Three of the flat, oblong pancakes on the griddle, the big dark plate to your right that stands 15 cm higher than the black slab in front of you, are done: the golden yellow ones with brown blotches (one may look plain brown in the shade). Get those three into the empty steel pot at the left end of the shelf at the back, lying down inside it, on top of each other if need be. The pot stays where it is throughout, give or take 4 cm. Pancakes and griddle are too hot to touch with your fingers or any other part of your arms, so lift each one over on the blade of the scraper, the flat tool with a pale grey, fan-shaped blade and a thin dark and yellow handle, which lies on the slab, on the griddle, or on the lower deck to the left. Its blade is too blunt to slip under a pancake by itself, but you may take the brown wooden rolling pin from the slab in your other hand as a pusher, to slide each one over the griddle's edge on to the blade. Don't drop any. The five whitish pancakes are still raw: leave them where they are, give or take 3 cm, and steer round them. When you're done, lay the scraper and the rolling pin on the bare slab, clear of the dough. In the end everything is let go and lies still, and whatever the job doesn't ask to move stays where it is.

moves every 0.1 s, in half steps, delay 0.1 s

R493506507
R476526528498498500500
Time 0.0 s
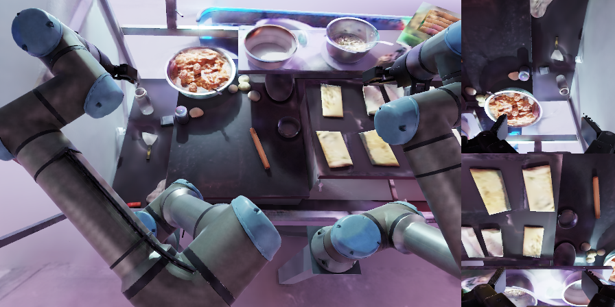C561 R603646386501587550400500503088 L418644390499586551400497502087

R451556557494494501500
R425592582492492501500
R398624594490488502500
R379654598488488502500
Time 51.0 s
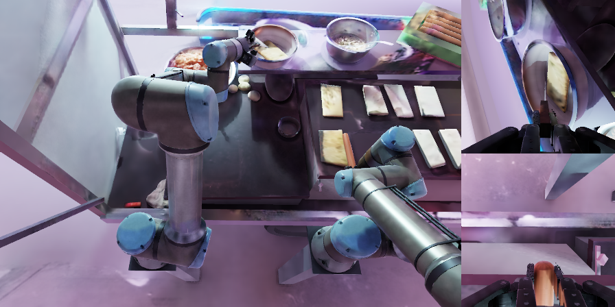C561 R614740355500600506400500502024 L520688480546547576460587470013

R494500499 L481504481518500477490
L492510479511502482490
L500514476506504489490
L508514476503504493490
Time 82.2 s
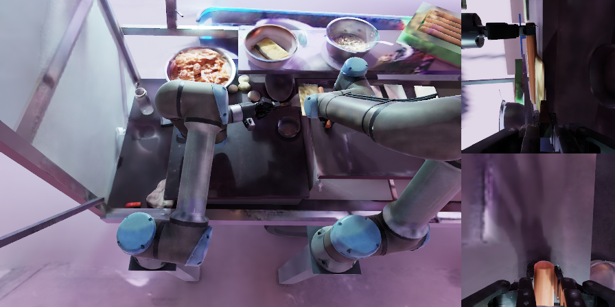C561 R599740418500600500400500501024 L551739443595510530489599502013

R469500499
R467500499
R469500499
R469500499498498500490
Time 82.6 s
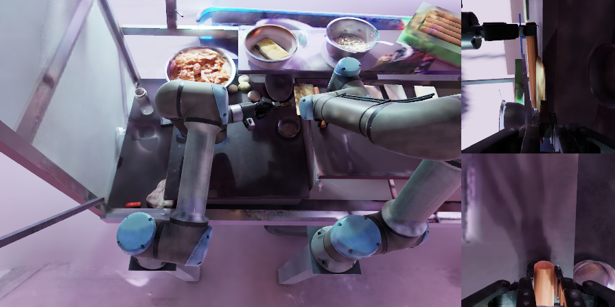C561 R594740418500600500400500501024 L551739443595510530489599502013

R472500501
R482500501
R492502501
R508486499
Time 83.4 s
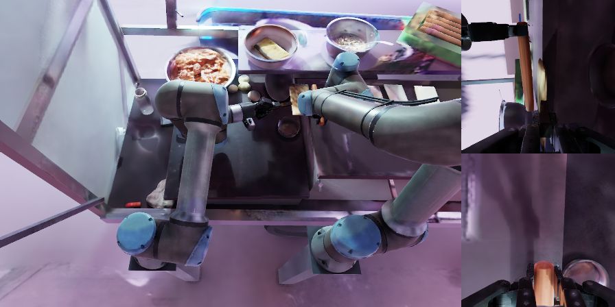C561 R592736418500600499400500500024 L551739443595510530489599502013

R510466500
hold
hold
L500492500
L500486500501500496490
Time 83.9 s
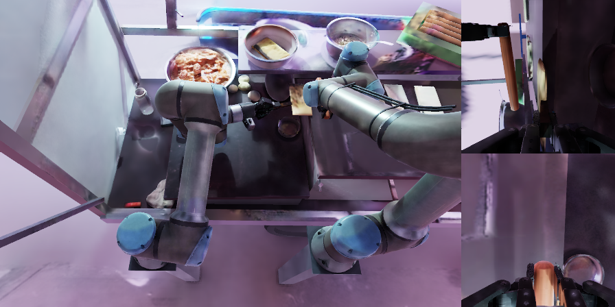C561 R594725418500600499400500500024 L551739443595510530489599502013

L498472500501500494490
L496466501503498491490
L488454500503498491490
L484442501502496489490
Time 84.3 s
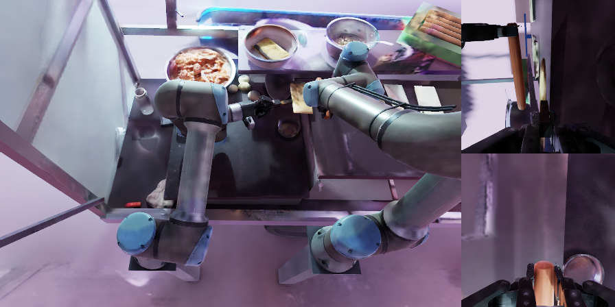C561 R594725419500600499400500500024 L550734443595507530492600502013

L476428502500494488490
L474422502500492488490
L470418501500492488490
L470416501500492488490
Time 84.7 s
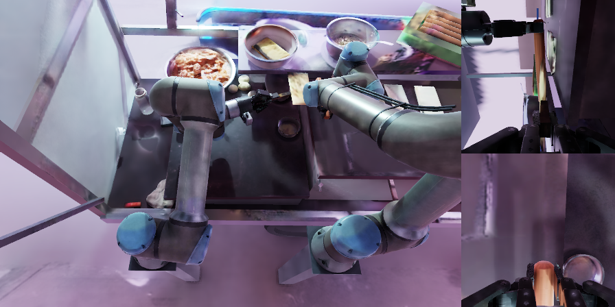C561 R594725418500600499400500500024 L546722443594500534500600502013

L472420501498492488490
L472426503500494490490
L476438502501494492490
L480446501501496494490
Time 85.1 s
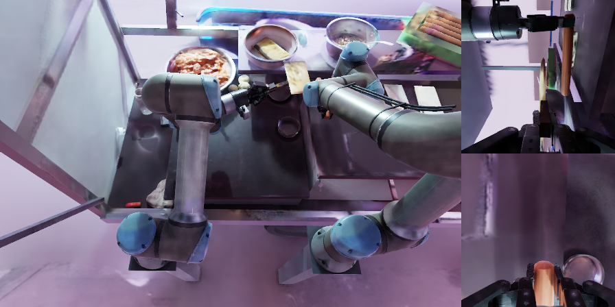C561 R594725418500600499400500500024 L541709444592493538506600502013

L490468500
L494484499
hold
hold
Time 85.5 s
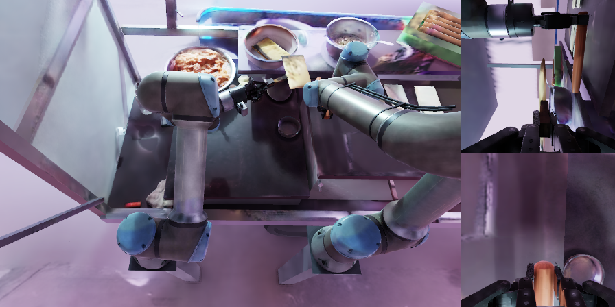C561 R594725418500600499400500500024 L539703444592491539508600502013

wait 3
L500498512500496498490
L497496543500484498490
L492494585500470498490
L486498618500458498490
L477500638500452498490
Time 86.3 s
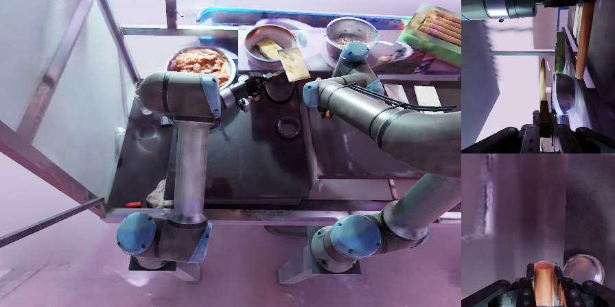C561 R594725418500600499400500500024 L538702453586490550509600503013

L469504641500448500490
L462508632498446502490
L460512612497450505490
L466512585497460505490
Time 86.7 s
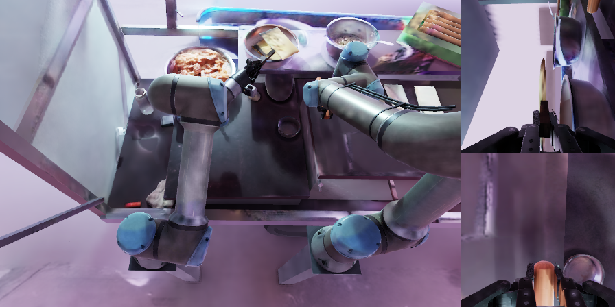C561 R594725418500600499400500500024 L533702475568490572508599506013

L478510552499476504490
L492506522500490502490
L499504506
hold
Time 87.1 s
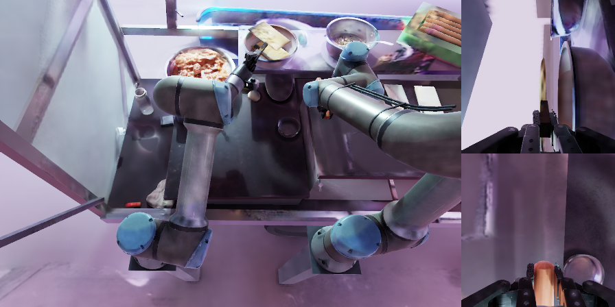C561 R594725418500600499400500500024 L528703487554492584505600506013

hold
L502504500
L502504500
hold
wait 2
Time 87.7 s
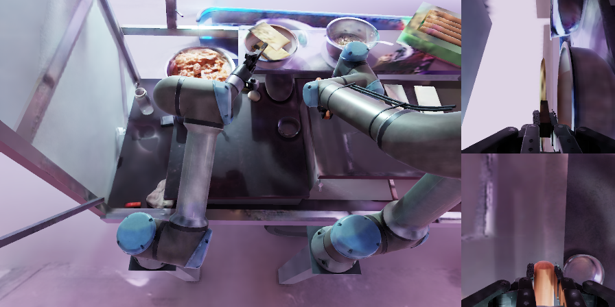C561 R594726418500600499400500500024 L528704487554492584505600506013

hold
R489506498
R460524493
R417550480
R376574462
R350592440502502500490
R336602416
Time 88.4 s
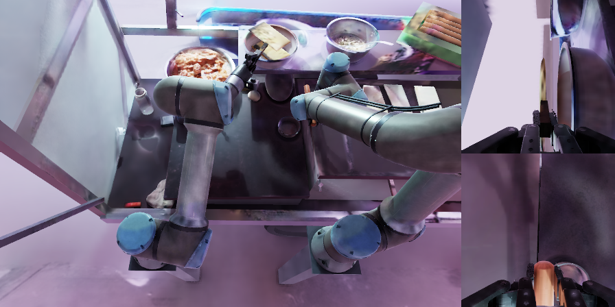C561 R579735414500600499400500500024 L528704487554492584505600506013

R337606390
R348604370
R370596354502500500490
R395586349
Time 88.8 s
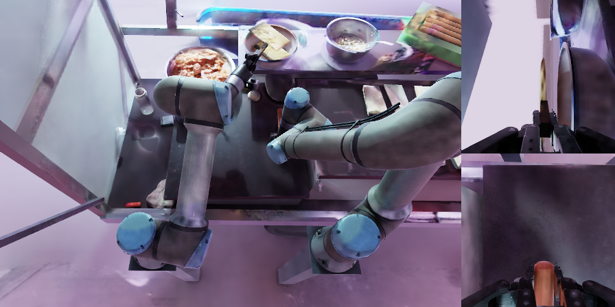C561 R550754394500600500400500501024 L528704487554492584505600506013

R422572353
R447558367
R467542388502502500490
R482528416
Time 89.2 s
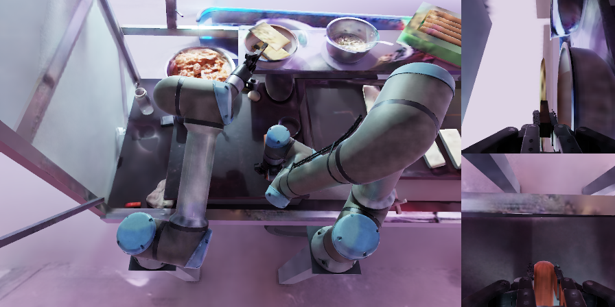C561 R537767368500600501400500501024 L528704487554492584505600506013

R491516449
R496506478
R499502496
hold
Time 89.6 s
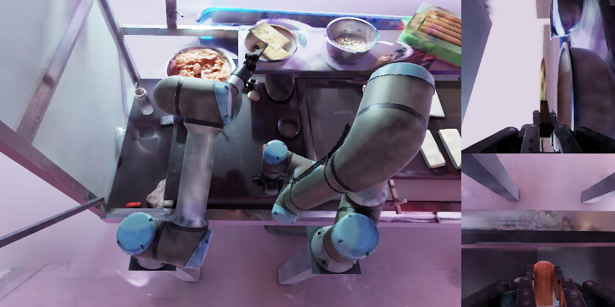C561 R535770359500600502400500502024 L528704487554492584505600506013

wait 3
R498504500 L500500502497500505490
R498510500 L502500502493500507490
R500518500 L504500501490500512490
R500522500 L504498501488500514490
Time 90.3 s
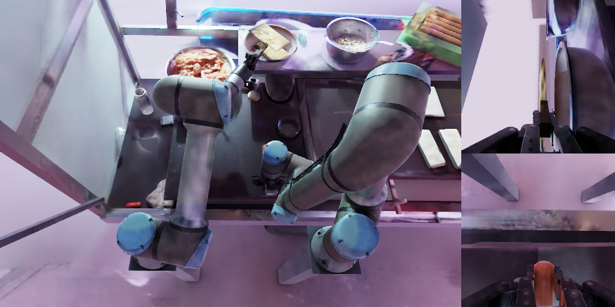C561 R535771359500600502400500502024 L528704487554496584502600503013

R502524500 L505498503489500516490
R500524500 L505498503488500514490
R502520500 L505500503488500514490
R502518500 L505500503486500515490
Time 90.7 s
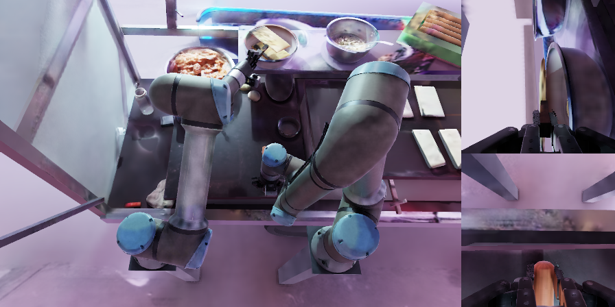C561 R535775359500600502400500502024 L529704488554508584492600496013

R502514500 L505498503487500516490
R502512498 L505498503487500516490
R500506498 L505498503487500518490
R500504500 L505500503485500519490
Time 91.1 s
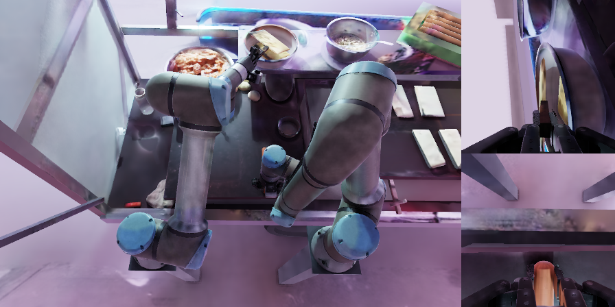C561 R535777359500600502400500502024 L530705489552521583482598487013

R500502500500500500528 L505500503485500519490
R500500500500500500528 L505500503485500519490
R500500500500500500528 L505496503487500518490
R500500500500500500520 L505490505487500516490
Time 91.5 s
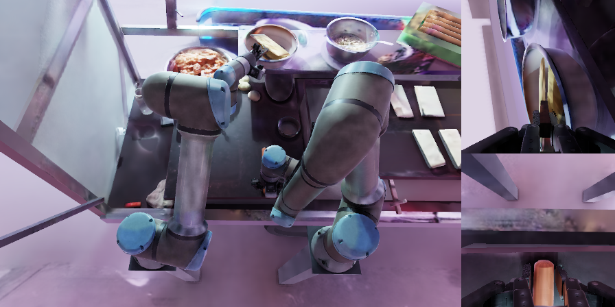C561 R535778359500600502400500502038 L531706489549535580471593478013

R500498500500500500508 L505486505489500516490
R500494500 L507486505488500514490
R500486500 L507488503490500514490
R498478500 L505488503490500512490
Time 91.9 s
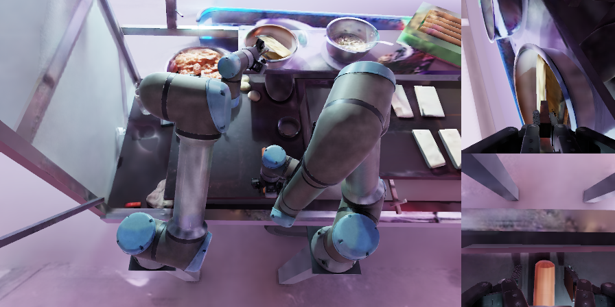C561 R535777359500600502400500502052 L532704490545546577461587470013

R498472500 L502490502493500509490
R498470500 L500490500497500505490
R498472500 L498492498497500505490
R498476500 L495490497495500507490
